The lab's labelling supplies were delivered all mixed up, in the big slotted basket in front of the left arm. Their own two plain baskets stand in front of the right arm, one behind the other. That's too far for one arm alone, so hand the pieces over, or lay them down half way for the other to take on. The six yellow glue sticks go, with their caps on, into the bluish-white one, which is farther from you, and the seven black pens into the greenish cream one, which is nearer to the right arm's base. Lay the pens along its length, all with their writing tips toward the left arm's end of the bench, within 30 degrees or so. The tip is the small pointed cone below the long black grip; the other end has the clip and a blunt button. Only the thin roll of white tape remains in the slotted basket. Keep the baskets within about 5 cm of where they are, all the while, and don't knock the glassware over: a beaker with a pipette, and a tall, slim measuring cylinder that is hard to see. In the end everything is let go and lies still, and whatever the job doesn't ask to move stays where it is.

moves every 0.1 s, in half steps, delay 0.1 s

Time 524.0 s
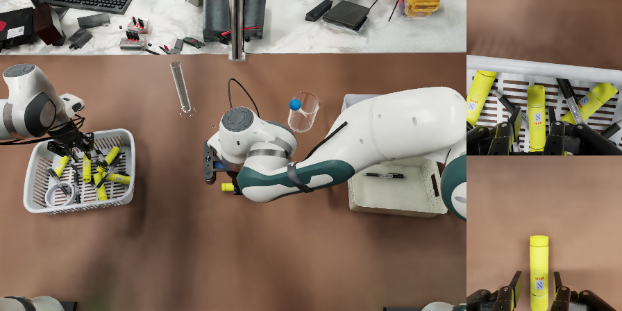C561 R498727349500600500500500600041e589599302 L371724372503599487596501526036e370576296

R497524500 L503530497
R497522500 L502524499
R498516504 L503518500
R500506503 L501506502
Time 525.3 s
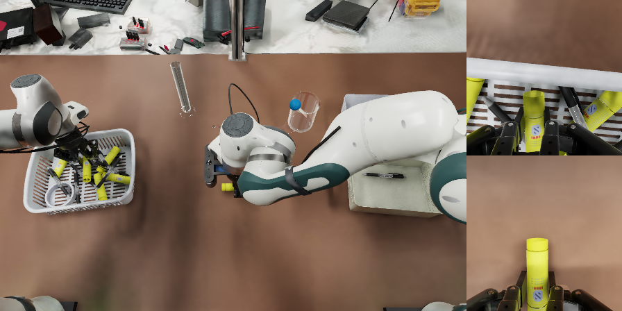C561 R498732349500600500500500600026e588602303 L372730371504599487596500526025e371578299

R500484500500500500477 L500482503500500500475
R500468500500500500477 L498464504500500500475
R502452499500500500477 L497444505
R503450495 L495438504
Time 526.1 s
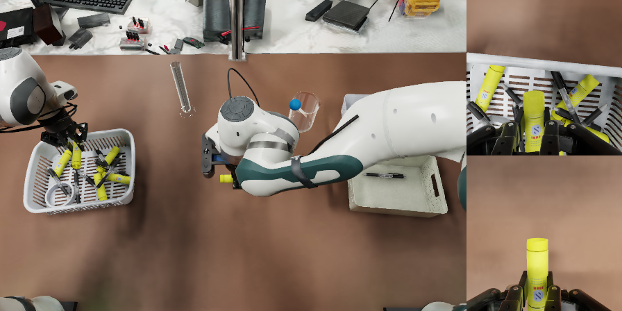C561 R498715349500600501500499600024e591594299 L371709374504599487596499526024e368571288

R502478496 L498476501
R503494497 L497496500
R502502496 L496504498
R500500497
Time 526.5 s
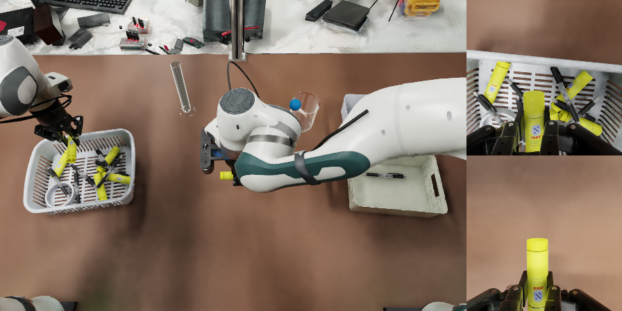C561 R498710349500600501500499600024e593591297 L371704375504599487596499526024e368570285

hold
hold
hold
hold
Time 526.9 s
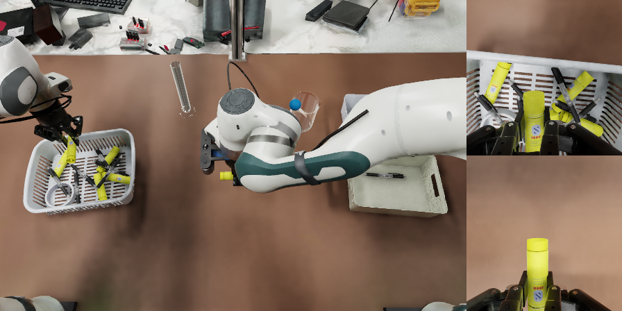C561 R498710349500600501500499600024e593591297 L371704375504599487596500526024e368570285

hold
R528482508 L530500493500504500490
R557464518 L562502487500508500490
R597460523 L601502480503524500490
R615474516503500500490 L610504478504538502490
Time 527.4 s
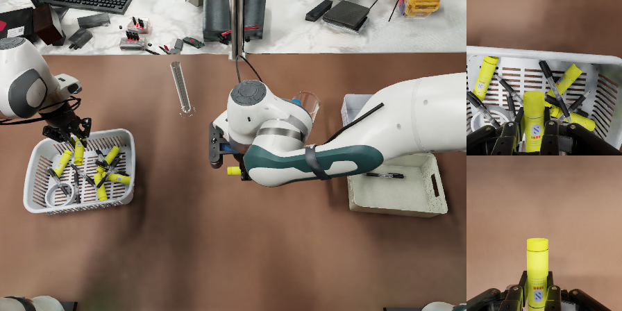C561 R506705352500600501500499600024e598586295 L380704373503599487598500520024e369569284

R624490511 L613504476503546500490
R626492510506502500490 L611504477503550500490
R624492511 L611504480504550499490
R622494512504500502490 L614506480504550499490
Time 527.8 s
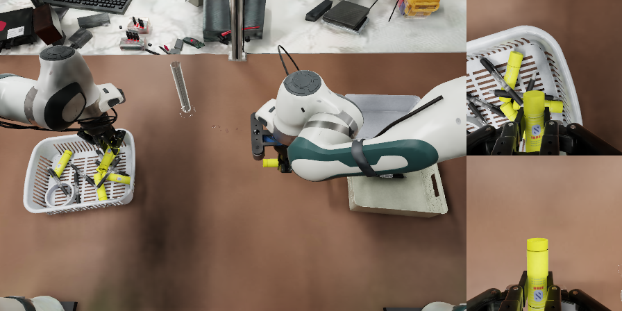C561 R533702355500600503501497600024e610576286 L405705368498599490599500484024e375569282

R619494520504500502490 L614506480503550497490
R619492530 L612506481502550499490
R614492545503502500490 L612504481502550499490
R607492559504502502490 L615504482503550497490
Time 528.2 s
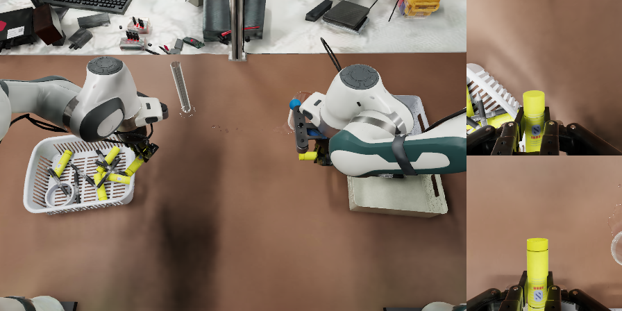C561 R559701361500600506502494600024e618570278 L430705363496600494585500447024e381571283

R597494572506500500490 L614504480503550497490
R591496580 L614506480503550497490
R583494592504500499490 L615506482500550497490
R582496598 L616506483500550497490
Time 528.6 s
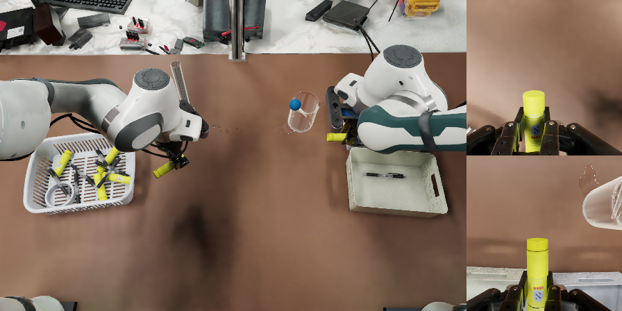C561 R581699377500600510503490599024e623570280 L455706357496600498558500419024e388574286

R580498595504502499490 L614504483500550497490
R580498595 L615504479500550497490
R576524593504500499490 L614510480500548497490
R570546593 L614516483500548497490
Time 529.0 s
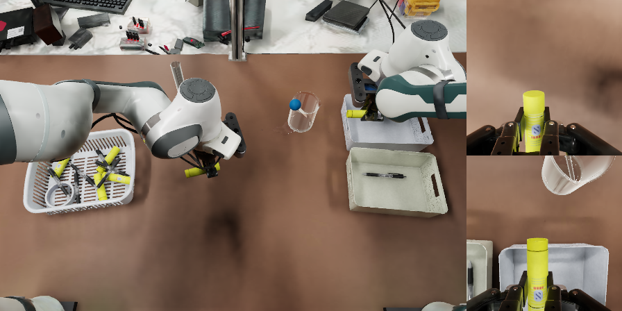C561 R598699397500599513504487599024e629576290 L479707353498600500522500403024e397581291

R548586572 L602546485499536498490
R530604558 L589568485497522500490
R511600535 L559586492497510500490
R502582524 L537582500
